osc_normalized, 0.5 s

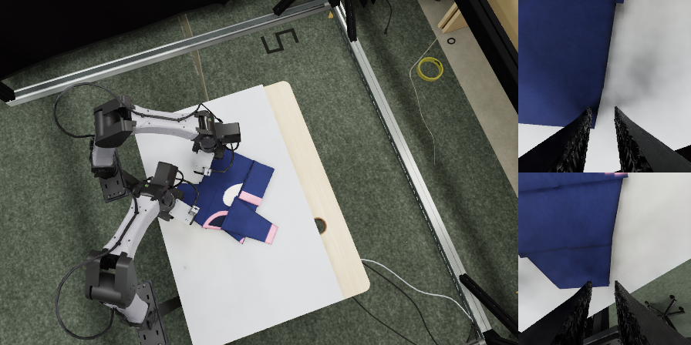R 179 52 38, 2 2 -100, -72 -70 -2, 33. L 351 189 22, -5 1 -100, -84 54 5, 32. Camera 383 -209 1218, 8 23 -97, 94 -33 0

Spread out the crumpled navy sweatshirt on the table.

[-0.002, 0.002, -0.005, -0.003, -0.001, -0.001, 0.48, -0.001, -0.002, -0.001, 0.001, -0.001, 0.005, 0.49]
